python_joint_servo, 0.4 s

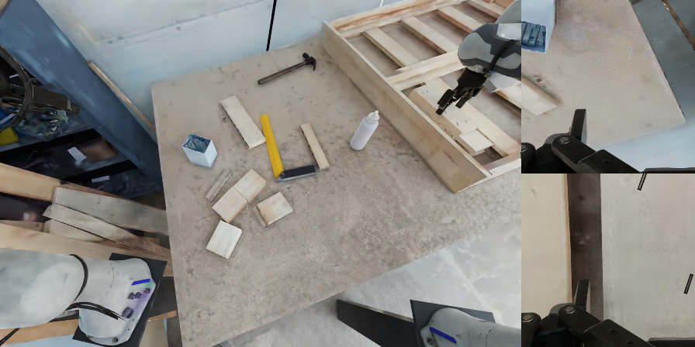R joints -8 67 0 -41 -5 101 -35, 759 -605 66, -12 -7 -99, -46 89 0, 88. L joints 3 -62 9 -160 5 127 5, 350 539 384, 48 0 -88, -1 100 0, 88. Camera 70 9 684, 47 13 -88, 14 -99 -7
right.servo_j([-0.147, 1.165, 0.002, -0.714, -0.082, 1.763, -0.618])
right.gripper.move(0.088)
left.servo_j([0.046, -1.089, 0.154, -2.793, 0.089, 2.210, 0.088])
left.gripper.move(0.088)

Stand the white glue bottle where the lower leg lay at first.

right.servo_j([-0.169, 0.821, 0.053, -1.061, -0.055, 1.816, -0.667])
